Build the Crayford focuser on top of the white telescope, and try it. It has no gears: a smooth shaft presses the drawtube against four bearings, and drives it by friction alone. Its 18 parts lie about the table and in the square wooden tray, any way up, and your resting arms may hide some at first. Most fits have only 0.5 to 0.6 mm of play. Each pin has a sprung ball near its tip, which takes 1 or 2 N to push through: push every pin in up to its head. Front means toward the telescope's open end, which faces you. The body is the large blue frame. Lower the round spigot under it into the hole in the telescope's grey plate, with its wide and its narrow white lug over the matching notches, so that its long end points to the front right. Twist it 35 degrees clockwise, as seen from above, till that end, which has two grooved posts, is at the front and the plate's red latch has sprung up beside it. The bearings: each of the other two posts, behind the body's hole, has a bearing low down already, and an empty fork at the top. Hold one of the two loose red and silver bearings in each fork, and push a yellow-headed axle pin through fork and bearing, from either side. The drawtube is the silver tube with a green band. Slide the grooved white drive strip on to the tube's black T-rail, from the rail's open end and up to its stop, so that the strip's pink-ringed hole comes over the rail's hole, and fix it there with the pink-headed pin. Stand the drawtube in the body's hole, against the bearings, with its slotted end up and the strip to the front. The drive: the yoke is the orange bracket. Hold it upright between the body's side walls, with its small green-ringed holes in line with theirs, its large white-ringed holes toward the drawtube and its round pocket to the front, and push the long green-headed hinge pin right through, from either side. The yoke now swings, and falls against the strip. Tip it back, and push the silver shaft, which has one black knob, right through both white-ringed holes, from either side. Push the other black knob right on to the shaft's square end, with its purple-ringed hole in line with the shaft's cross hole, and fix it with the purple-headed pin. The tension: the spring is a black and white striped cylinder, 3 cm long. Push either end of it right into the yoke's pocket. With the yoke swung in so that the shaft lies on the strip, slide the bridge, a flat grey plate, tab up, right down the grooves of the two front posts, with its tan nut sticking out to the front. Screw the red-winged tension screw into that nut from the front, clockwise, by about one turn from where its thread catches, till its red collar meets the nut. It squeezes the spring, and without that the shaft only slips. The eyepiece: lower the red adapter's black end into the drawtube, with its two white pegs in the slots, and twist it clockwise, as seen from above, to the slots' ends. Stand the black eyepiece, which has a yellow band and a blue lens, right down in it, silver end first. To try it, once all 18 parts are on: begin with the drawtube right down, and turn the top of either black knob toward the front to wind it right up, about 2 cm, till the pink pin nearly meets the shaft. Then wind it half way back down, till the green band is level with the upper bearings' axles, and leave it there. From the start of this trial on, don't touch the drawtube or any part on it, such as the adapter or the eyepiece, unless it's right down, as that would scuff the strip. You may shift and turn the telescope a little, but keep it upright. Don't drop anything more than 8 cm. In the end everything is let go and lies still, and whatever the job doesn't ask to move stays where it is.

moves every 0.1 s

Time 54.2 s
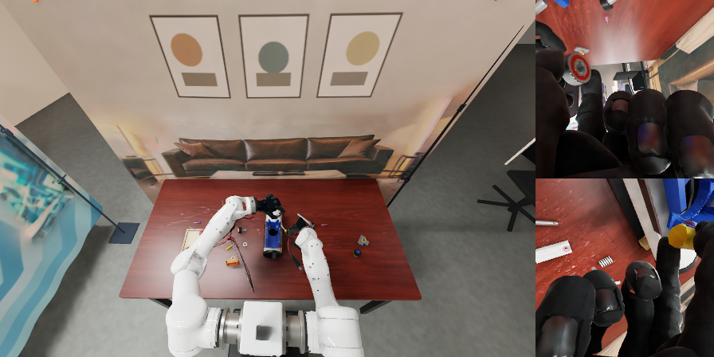C550 R517774385413547511454428448011e555767283 L507756399548584474577474558023e411738328

hold
hold
L500509500
L500516500
L500520499
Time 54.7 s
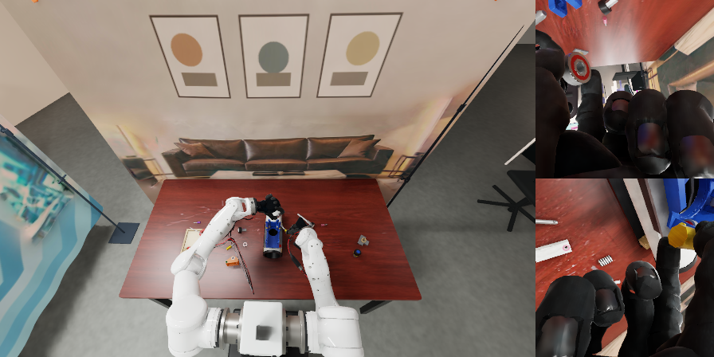C550 R517773385413547512454428448011e555767283 L507760399548584475577474558023e411739327

L501512498
L501509498
L501510498
L501511498e498498501
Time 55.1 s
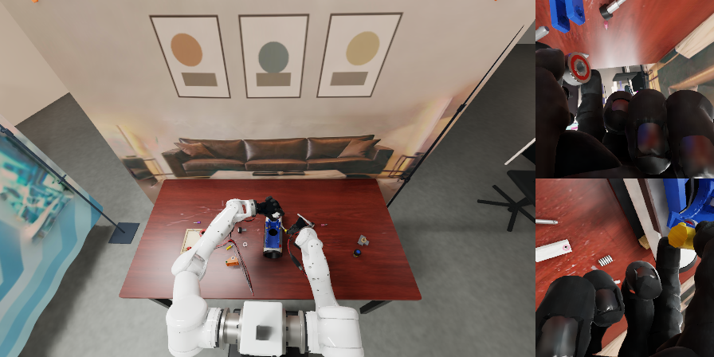C550 R517773385413547512454428448011e555767283 L507763399548584474577474558023e411740327

L502510498e497496502
L499509501
L498509501
L499508501
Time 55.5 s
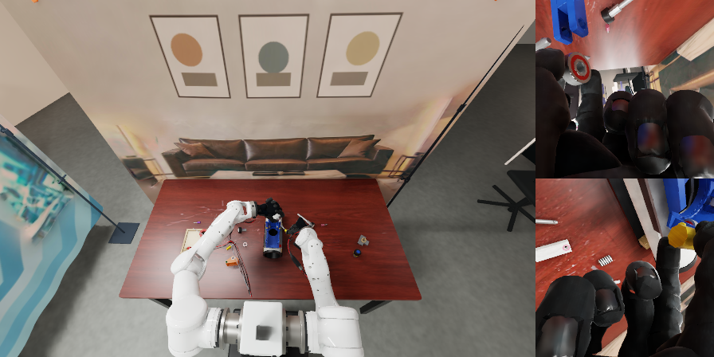C550 R517773385413547512454428448011e555767283 L507766399548584474577474558023e411739327

L500505499
L500503499
L501502499
L501501499
L501501499
L501501499
L501501499
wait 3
L500502500
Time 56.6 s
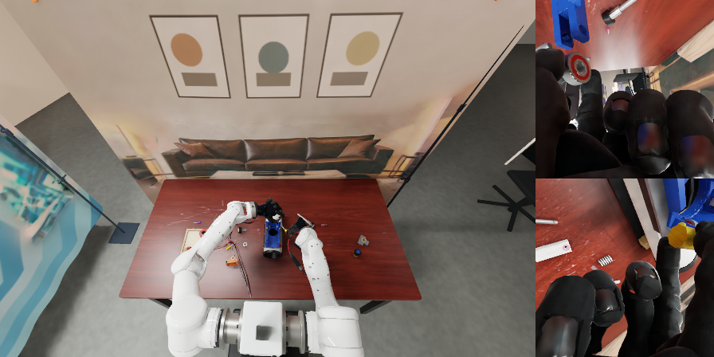C550 R517773385413547512454428448011e555767283 L507767399548584474577474558023e411739327

L501504499499499500500
L501505499
L501505499
L501504500
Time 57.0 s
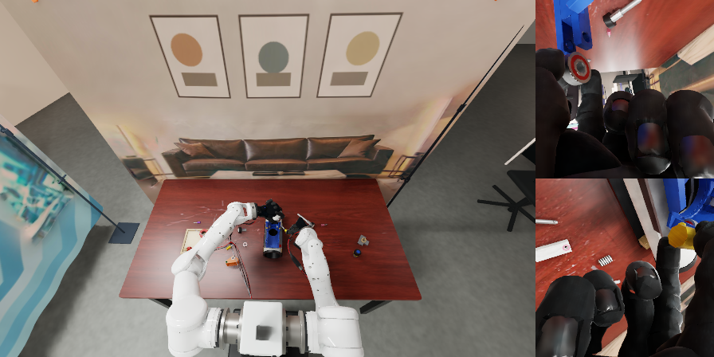C550 R517773385413547512454428448011e555767283 L507769398548584473577475559023e411740326

L500504500
L500504500
L500504501
L500503501e497496502
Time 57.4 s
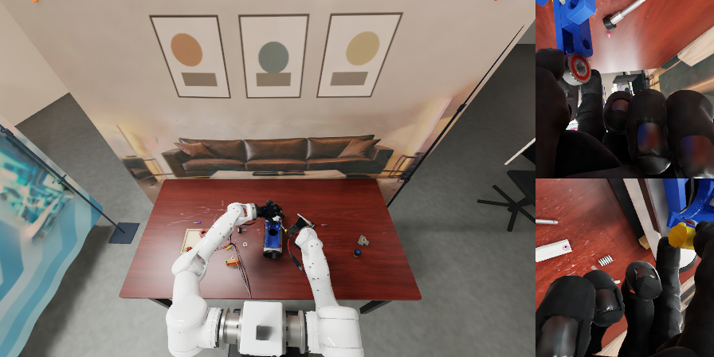C550 R517773385413547512454428448011e555767283 L507771398548583473577475559023e411740326

Le497496502
hold
hold
hold
L500502500
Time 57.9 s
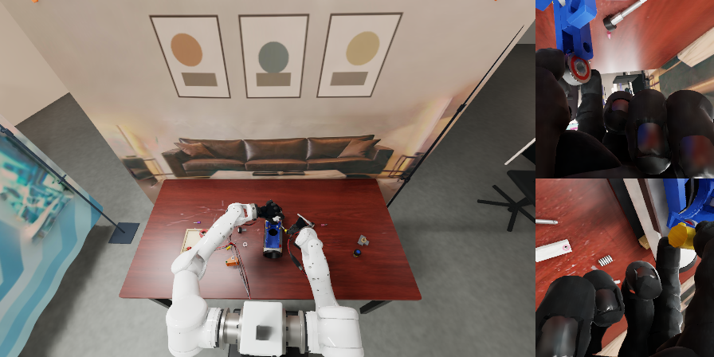C550 R517773385413547512454428448011e555767283 L507771398548584473577475559023e411739327

L500505500
L500506500
L500507500
L501508500
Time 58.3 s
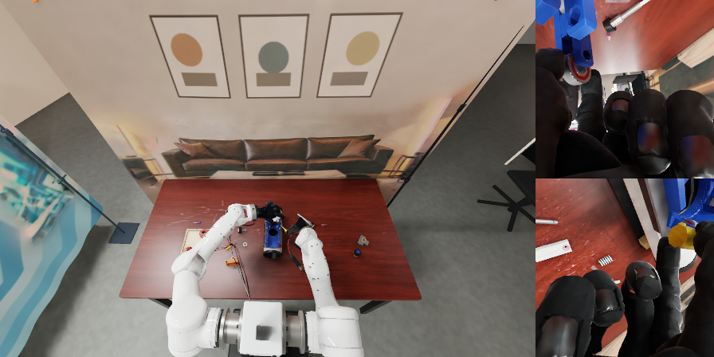C550 R517773385413547512454428448011e555767283 L507773399548584474577474559023e411739327

L501507500499499499500
L501504499
hold
hold
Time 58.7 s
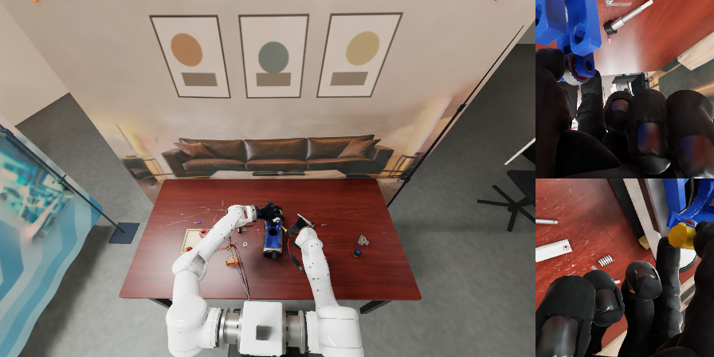C550 R517773385413547512454428448011e555767283 L507775398549583473576475560023e411740326

hold
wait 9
R499500502501501501500
R497500505501502501500
R496501505500503502500e475503498
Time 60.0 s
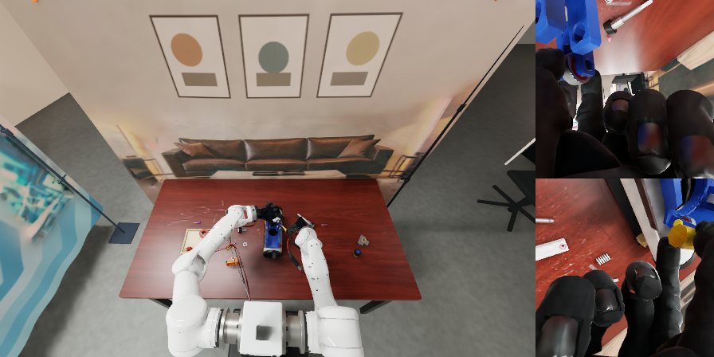C550 R517773386413547514453429447011e553767283 L507775398549583473576474560022e411740326

R498502504e471503496
R498502500
R500503499
R500502499
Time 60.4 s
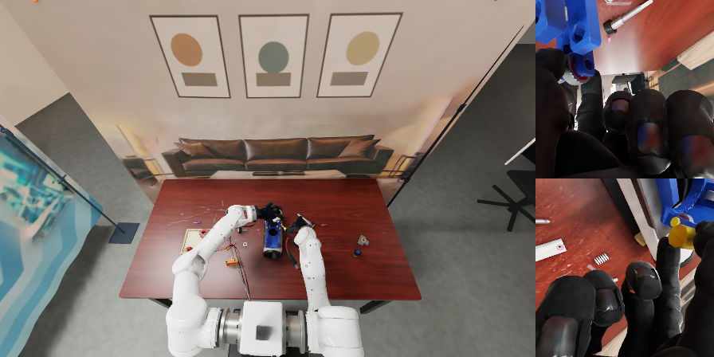C550 R516773387412546515454428448011e547768282 L507775398549583473576474560022e411740326

R500502500
R500502500
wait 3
R499501500
R499502501
R498501502e480500499
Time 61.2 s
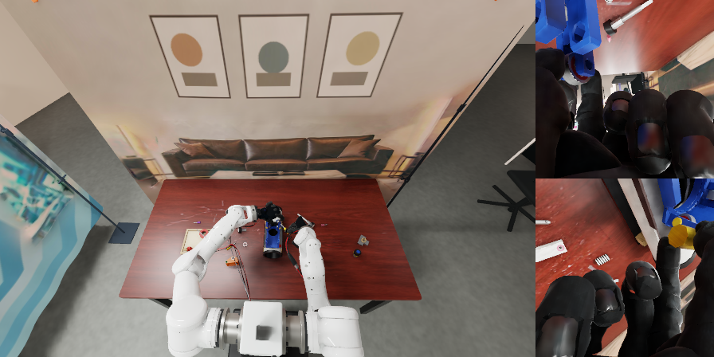C550 R516774387413546515453428448011e545768283 L507775398549583473576474560022e411740326

R497500503e474500499
R495499503
R497500504
R498499503
